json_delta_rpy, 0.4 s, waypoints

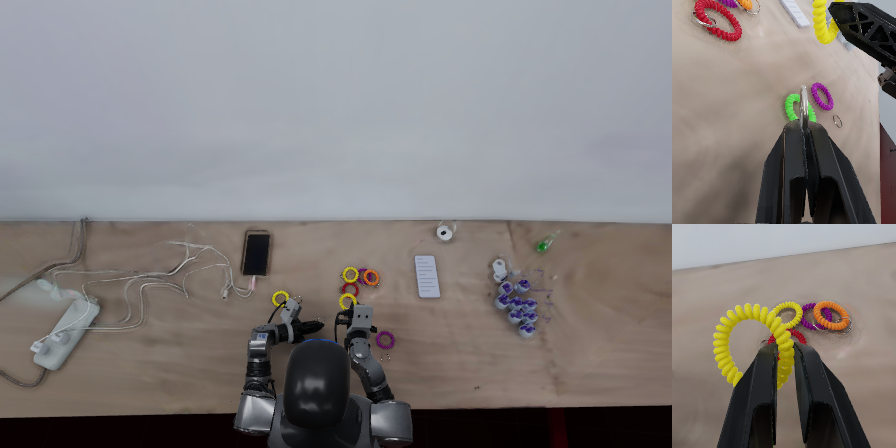R 316 -64 108, 94 10 -34, 6 -99 -12, 9. L 262 31 70, 35 -89 -30, -58 -46 67, 1. Camera -92 -14 1211, 52 2 -85, 6 -100 2

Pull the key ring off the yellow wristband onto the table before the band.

{"right": {"position": {"x": 0.1, "y": 1.9, "z": 1.9}, "rotation": {"roll": 0.7, "pitch": -0.4, "yaw": 1.0}, "grip": 0.00}, "left": {"position": {"x": -3.7, "y": 11.1, "z": -3.8}, "rotation": {"roll": 0.7, "pitch": 1.3, "yaw": 0.9}, "grip": 0.00}}
